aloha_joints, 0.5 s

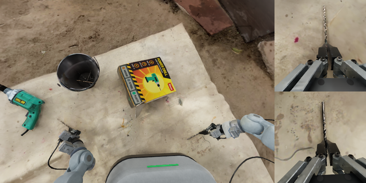R joints -49 29 -38 71 -10 30 -45, 154 -345 31, -26 44 -86, 91 41 -7, 6. L joints 89 -43 1 -81 -88 -24 -38, 209 531 14, 41 50 -76, 78 -62 1, 5. Camera 298 201 852, 18 -12 -98, -2 -99 12
[1.547, -0.743, 0.011, -1.411, -1.533, -0.418, -0.656, 0.05, -0.856, 0.504, -0.659, 1.232, -0.166, 0.524, -0.789, 0.06]

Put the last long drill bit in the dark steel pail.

[1.660, -0.604, -0.046, -1.633, -1.585, -0.441, -0.770, 0.00, -0.859, 0.352, -0.640, 1.441, -0.090, 0.450, -0.832, 0.00]
